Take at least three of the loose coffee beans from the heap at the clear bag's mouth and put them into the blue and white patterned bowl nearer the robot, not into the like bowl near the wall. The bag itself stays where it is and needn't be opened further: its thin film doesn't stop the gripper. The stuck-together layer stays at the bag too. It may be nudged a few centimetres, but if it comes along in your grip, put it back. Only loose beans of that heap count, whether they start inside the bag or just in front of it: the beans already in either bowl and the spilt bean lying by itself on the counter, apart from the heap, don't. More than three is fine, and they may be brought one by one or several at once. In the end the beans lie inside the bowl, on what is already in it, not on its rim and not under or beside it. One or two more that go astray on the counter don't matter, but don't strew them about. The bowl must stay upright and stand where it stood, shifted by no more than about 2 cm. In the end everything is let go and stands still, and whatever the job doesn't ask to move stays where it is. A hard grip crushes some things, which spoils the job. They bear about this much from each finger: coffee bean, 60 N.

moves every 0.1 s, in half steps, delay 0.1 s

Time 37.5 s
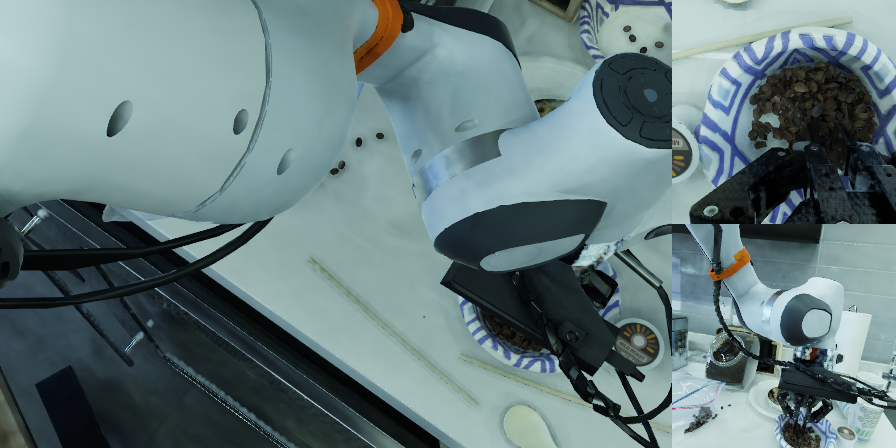C567 R548700315499600500417499556014e451573287

R509498500
R507500501
R504502500
hold
hold
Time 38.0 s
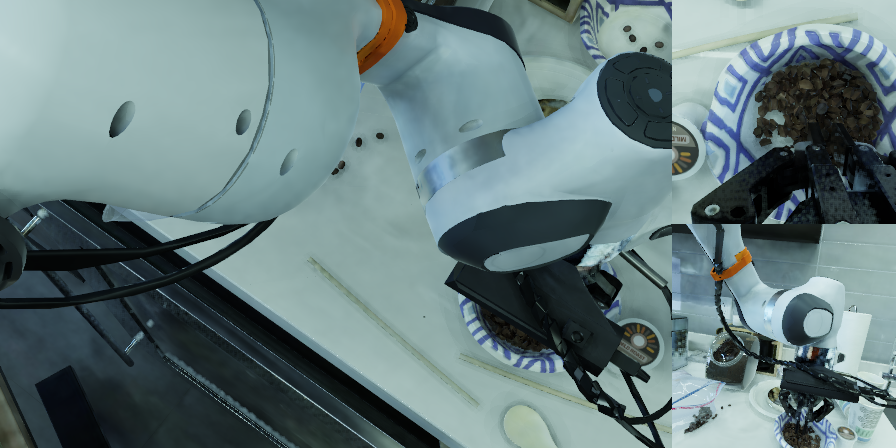C567 R550700315499600500417500556014e451573287

hold
hold
hold
hold
hold
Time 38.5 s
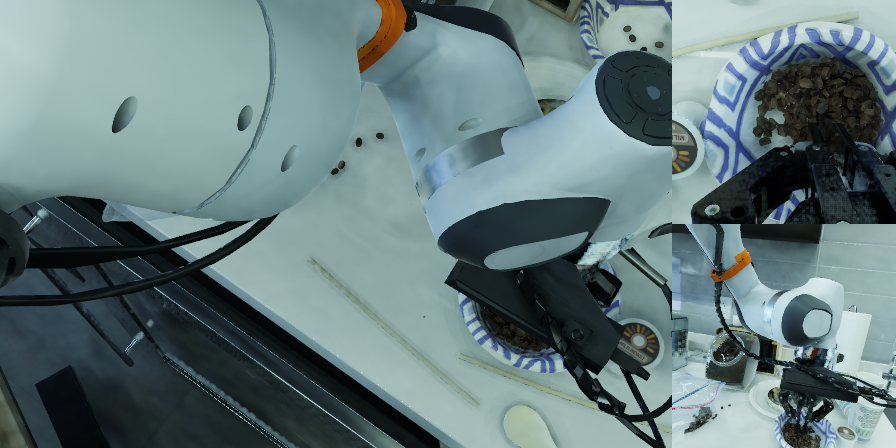C567 R550700316500600499417500555014e451573288

hold
R491472504
R481444512
R456432524500506500500
R431426532501510502500
R413434532500514504500
R395450532498518505500
